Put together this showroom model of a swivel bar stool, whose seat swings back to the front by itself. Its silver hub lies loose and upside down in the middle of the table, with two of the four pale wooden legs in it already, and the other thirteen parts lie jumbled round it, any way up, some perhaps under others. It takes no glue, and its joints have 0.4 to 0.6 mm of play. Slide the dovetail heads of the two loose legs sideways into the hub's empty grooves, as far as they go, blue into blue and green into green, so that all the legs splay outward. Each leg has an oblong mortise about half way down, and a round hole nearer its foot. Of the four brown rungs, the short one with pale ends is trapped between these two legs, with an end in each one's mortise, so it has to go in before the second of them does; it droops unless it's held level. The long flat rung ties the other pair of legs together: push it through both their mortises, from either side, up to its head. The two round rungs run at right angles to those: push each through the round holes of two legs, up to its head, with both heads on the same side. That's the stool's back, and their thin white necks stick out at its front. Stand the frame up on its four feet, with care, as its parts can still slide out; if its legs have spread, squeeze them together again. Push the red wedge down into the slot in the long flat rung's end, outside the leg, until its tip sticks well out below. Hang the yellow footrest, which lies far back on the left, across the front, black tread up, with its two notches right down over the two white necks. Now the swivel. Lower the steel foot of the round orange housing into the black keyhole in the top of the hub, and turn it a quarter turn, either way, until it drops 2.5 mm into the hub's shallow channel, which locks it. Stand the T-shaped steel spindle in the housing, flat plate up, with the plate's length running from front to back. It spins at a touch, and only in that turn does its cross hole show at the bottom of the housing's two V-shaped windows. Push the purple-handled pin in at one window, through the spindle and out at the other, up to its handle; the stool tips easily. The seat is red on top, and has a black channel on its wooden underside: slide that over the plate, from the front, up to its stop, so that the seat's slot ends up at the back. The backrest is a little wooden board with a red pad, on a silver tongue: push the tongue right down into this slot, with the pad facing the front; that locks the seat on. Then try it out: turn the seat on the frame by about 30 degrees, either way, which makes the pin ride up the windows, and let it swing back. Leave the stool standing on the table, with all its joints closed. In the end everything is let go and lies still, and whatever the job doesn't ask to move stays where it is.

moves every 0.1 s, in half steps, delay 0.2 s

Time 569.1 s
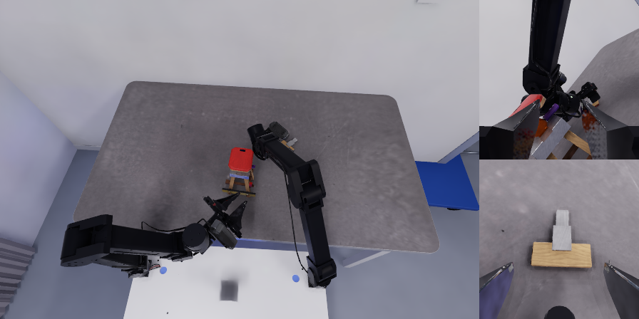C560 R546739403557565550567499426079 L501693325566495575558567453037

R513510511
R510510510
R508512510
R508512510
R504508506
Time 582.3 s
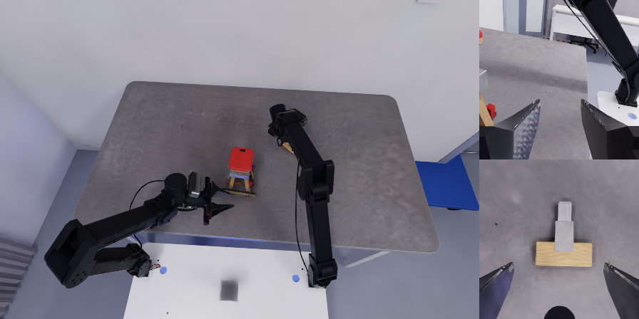C560 R550736403528591529571500430079 L492701325598518506508489401037

R496508500 L481484513540480494500
R498508500 L477482513540478494500
R498508498 L474482511540478496500
R496506498 L474480511538478496500
R498506500 L476484509532480497500
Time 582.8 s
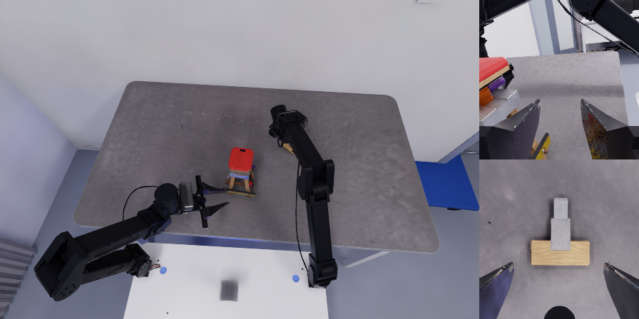C560 R550736402528592528571500429079 L488697327596509525524518405037

L480488509524482497500
L482490507520486497500
L482492507516488497500
L484492505516488497500
L484492505516488499500
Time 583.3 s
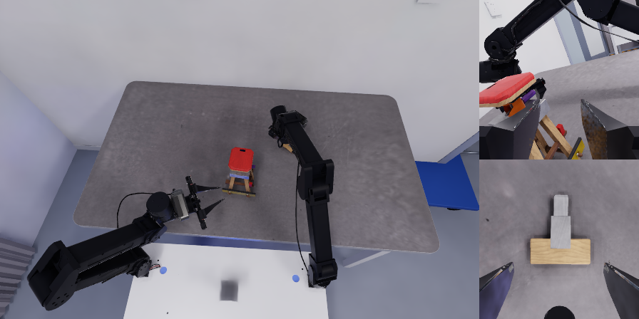C560 R550737402528592528571500430079 L484694329593500537535535413037

L484492505514488499500
L488496505508492500500
L494502502504494500500
L496504502
L496504502
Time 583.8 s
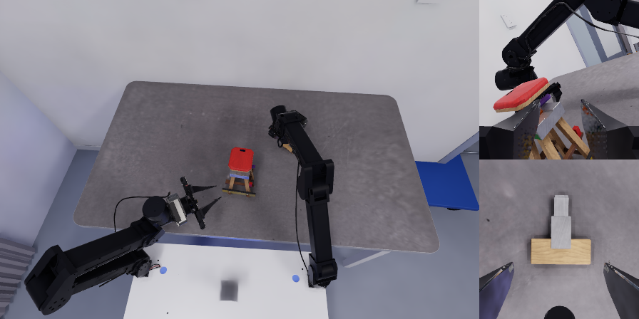C560 R550737402528592528571500430079 L482693329591495542540543419037

L496504502
L496504502
hold
hold
hold
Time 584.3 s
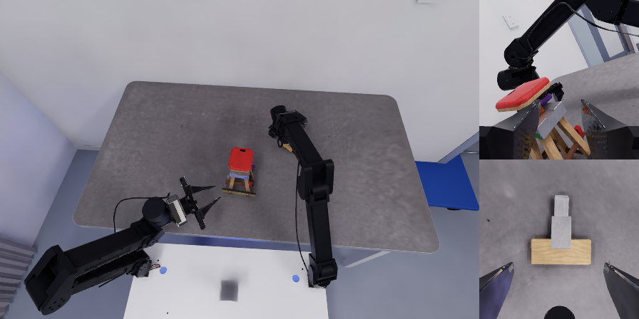C560 R550737402528592528571500430079 L482693329590495543541543420037

hold
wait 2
R504514502500498502500
R506524506
R506522504
R506518506
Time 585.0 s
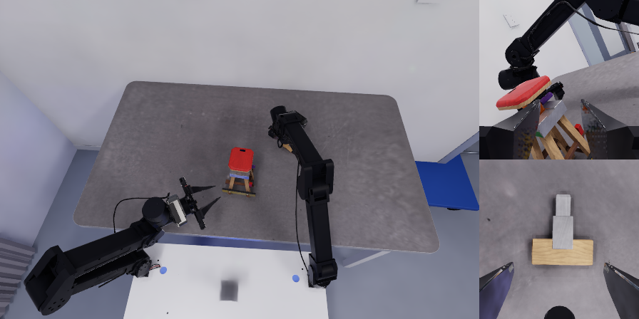C560 R550739403527592528572500430079 L481693330590495543541543420037

R506522504
R506522504
R506520502
R504518502
R504518502
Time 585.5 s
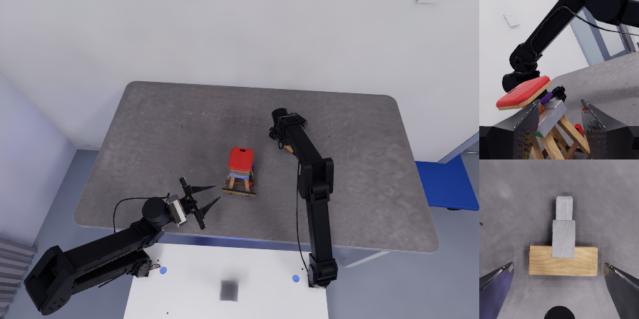C560 R551743404527592529572501430079 L481693330590495543541543420037

R506518502
R504512500498500502460
R502506500500500502460
R502504498500500500460
R500504498500500500460
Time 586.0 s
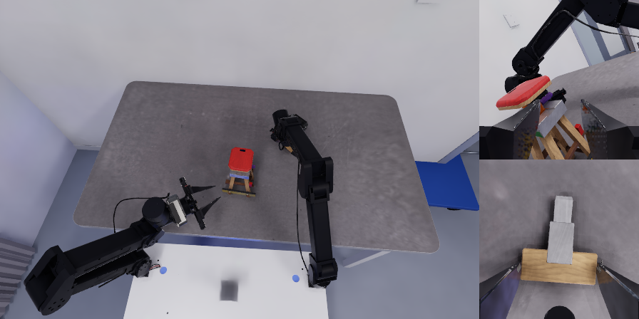C560 R552745405526592528572501430066 L481693330590495543541543420037

R502504498498500500460
R502504498498500500460
R500504498
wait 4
R492474496502500502490 L495498518498500502500
R482446495506498502490 L488494537498498504500
R482442497506498502490 L491492530
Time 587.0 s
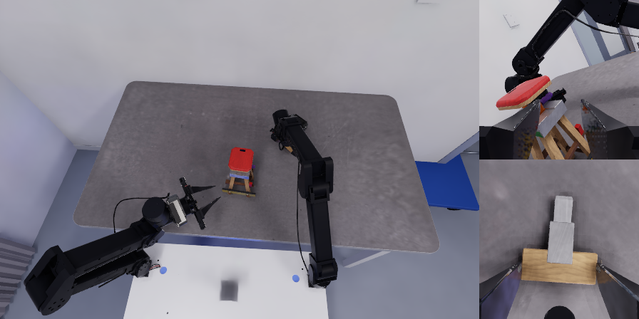C560 R552745405526592528572501431065 L481693330590495544541543420037

R468430497508498510490 L493494524
R457432488507500516490 L491496528498502502500
R453428484507500520490 L489492531
R451426482507500522490 L489492529500502502500
R451428478507502524490 L491494526498502502500
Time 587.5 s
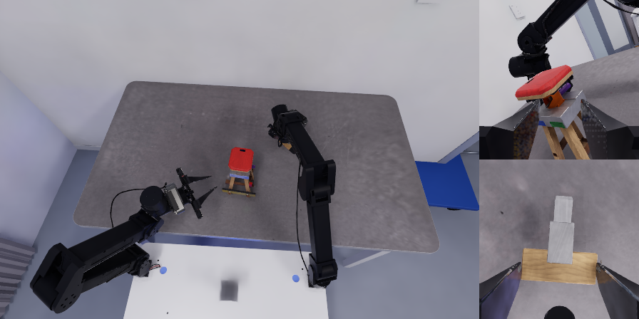C560 R545733402517594531572509431065 L477692340589498546542543420037

R451430476507502524490 L493494526
R449430472505500524490 L503498520498500502500
R451434468503498524490 L513498515
R453432468503500524490 L517496515
R454430466505500524490 L511496512
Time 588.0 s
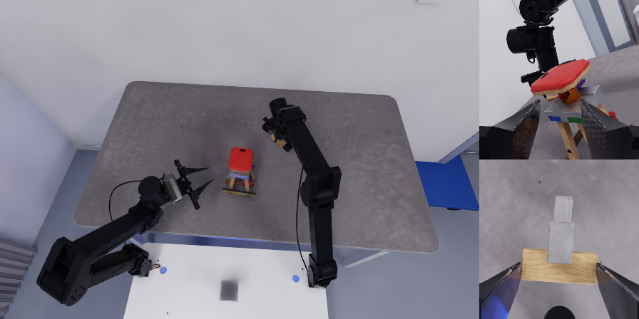C560 R533719396500595533569524432065 L477691345589500546542542420037

R454430464503498524490 L506494504
R454432462503498522490 L504496500
R456434460501498522490 L504496500
R456432458501498524490 L502496500
R458432456501498524490 L502496500
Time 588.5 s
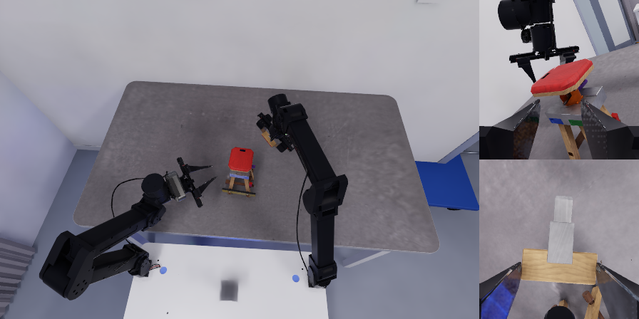C560 R524707389484593533564535432065 L478691347588501547542542420037

R462432454501498522490
R462434452501498522490
R464434452501498522490
R466436449501496522490
R468438445499496522490
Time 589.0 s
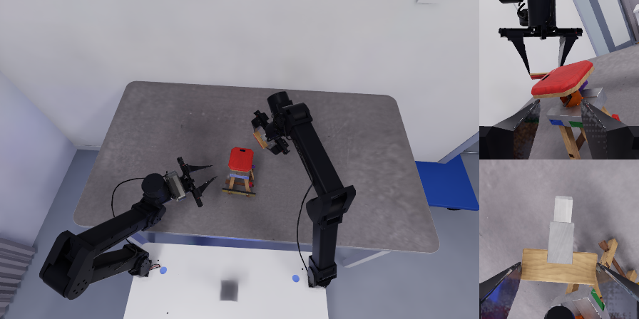C560 R514693379467589531558545432065 L478691347589500546542542420037

R468438445497496522490
R469438443497494522490
R471438441497494522490
R471436441497494522490
R471440439497494522490
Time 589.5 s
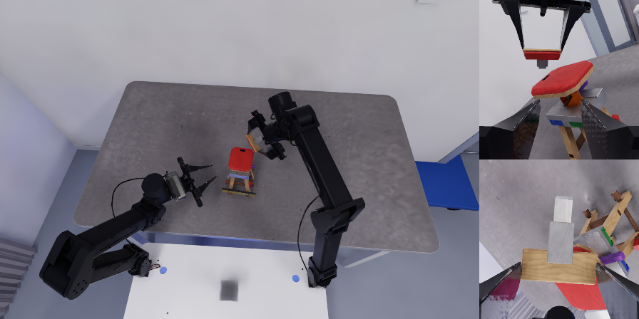C560 R507679366450583527551553432065 L478691347589500546542542420037

R473440437495494522490
R475440435495494522490
R477442435495492522490
R477444433493492524490
R477446431493490524490
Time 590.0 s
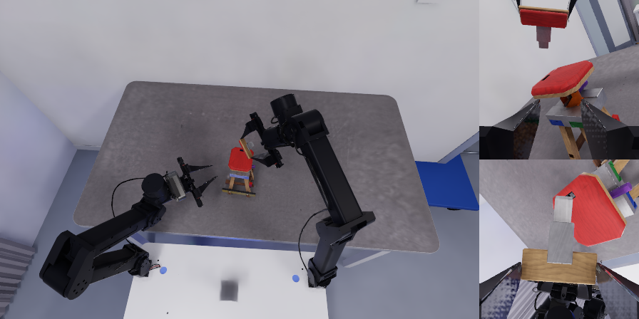C560 R500667352436574520545557431065 L478691347589500546542542420037

R475448429491490524490
R475448429489488527490
R477452437489488525490
R468470451485486525490
R456488458481484527490
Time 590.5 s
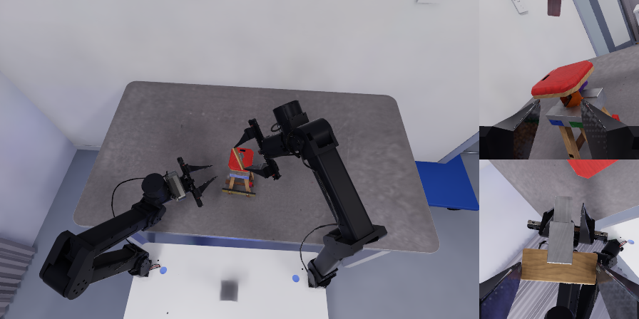C560 R496658339424564509540557429065 L478691347589500546542542420037

R455516488485488521490
R463530516493492514490
R467538532498496508490
R469546529498496506490
R473544525498496506490
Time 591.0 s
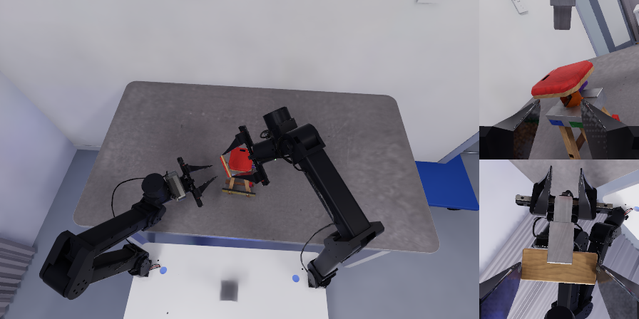C560 R486664337416554494539551423065 L478691347589500546542542420037

R477538521498496506490
R483520513500496506490
R486514507502496506490
R488512505502498506490
R488514505
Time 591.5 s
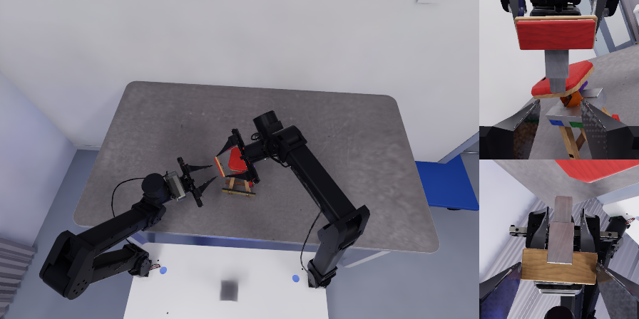C560 R482675343416553490539548422065 L478691347589500546542542420037

R488508503502498504490
R490504500
R492502500
R492502500502496504490
R492502500
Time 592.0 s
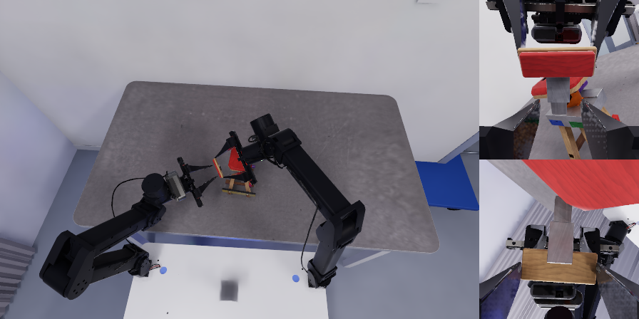C560 R480680344416553490539548421065 L478691347589500546542542420037

R494502498502496504490
R494496498
R496492496
R496488496
R498488494
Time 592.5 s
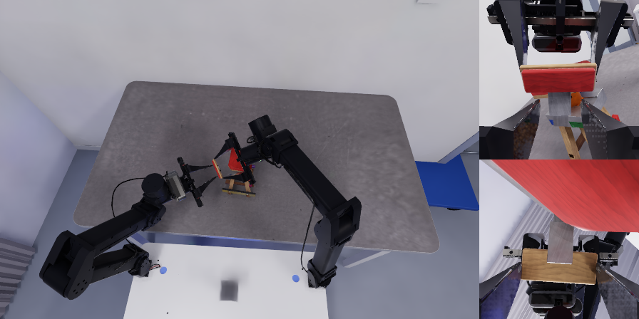C560 R480683345416552488540546421065 L478691347589500546542542420037

R498488494
R498486496
R498488496
R498490496
R498494498
